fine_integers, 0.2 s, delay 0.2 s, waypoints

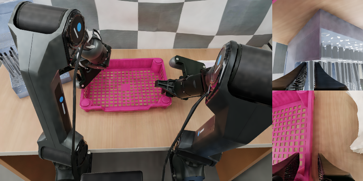R 234 -131 38, 48 34 -81, 3 -93 -37, 29. L 348 243 75, 47 73 -50, -85 53 -2, 13. Camera -192 1 581, 62 -3 -78, -2 -100 2
23373,-13085,3820,-26778,879,-6877,2866,34780,24307,7531,-10589,18711,5825,1256

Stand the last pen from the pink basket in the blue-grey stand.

23533,-14689,10620,-26687,915,-6984,3444,29993,16824,10731,-10555,18868,5529,4312
